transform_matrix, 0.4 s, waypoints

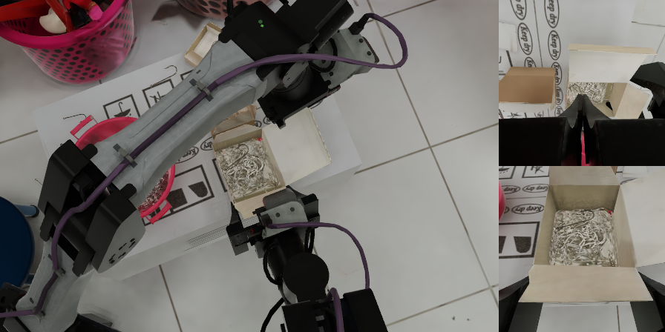R 304 17 25, 70 67 -23, 69 -72 0, 82. L 412 28 128, 15 -25 -96, -65 -75 9, 0. Camera 148 -29 966, 20 8 -98, 38 -92 0
right matrix: 0.169 0.692 0.702 0.304 0.157 -0.722 0.674 0.017 0.973 -0.004 -0.230 0.025; gripper: 0.082
left matrix: 0.743 -0.652 0.147 0.412 -0.611 -0.752 -0.247 0.028 0.272 0.094 -0.958 0.128; gripper: 0.000

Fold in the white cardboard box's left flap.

right gripper: 0.077
left matrix: 0.763 -0.637 0.107 0.392 -0.582 -0.749 -0.316 0.080 0.282 0.179 -0.943 0.138
